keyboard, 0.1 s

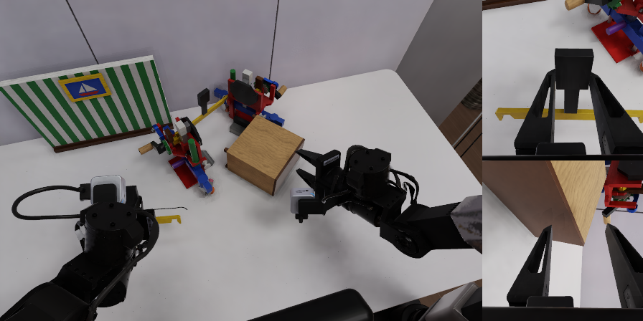R 125 560 340, -54 42 73, -10 -89 44, 45. L -201 519 233, -15 53 84, 99 6 14, 28. Camera 663, 0 85 52, 100 0 0

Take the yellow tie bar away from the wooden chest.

L> a14 f8 s4 k4 x28
